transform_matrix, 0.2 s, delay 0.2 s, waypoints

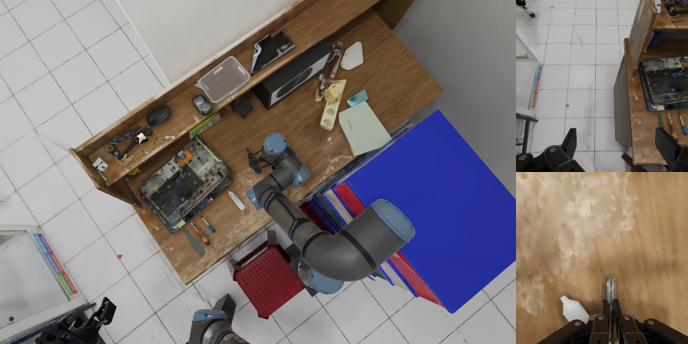R 462 -389 26, -1 1 -100, 99 -17 -1, 9. L 374 319 420, 48 -3 -88, -1 -100 3, 87. Camera 291 -187 1345, 13 -10 -99, -60 -80 0
right matrix: 0.168 0.986 -0.007 0.462 0.986 -0.168 0.008 -0.389 0.007 -0.009 -1.000 0.026; gripper: 0.009
left matrix: 0.878 -0.011 0.479 0.374 0.005 -0.999 -0.032 0.319 0.479 0.031 -0.877 0.420; gripper: 0.087

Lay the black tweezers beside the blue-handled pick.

right matrix: 0.162 0.987 0.005 0.462 0.987 -0.162 0.004 -0.389 0.004 0.004 -1.000 0.049; gripper: 0.000
